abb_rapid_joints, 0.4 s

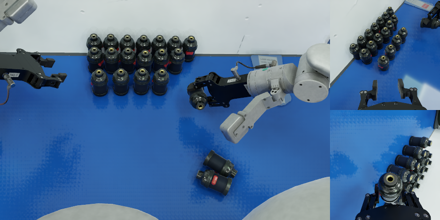R joints 43 33 -67 -85 -40 -16 33, 473 23 80, 33 66 -67, 29 61 74, 38. L joints -59 74 83 -76 -58 0 -47, 474 338 160, 45 -64 -62, -82 -58 0, 39. Camera 5 209 718, 55 -13 -83, -8 -99 11
T_ROB_R: MoveAbsJ [43.0,33.1,-67.3,-85.3,-40.1,-16.3,32.7], vmax, fine, tool0;
T_ROB_R: g_MoveTo 37.6;
T_ROB_L: MoveAbsJ [-59.1,74.0,83.2,-76.4,-58.0,0.3,-47.3], vmax, fine, tool0;
T_ROB_L: g_MoveTo 39.4;

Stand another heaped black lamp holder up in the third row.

T_ROB_R: MoveAbsJ [38.8,25.0,-57.2,-74.2,-16.1,-6.5,37.4], vmax, fine, tool0;
T_ROB_R: g_MoveTo 0.0;
T_ROB_L: g_MoveTo 40.4;
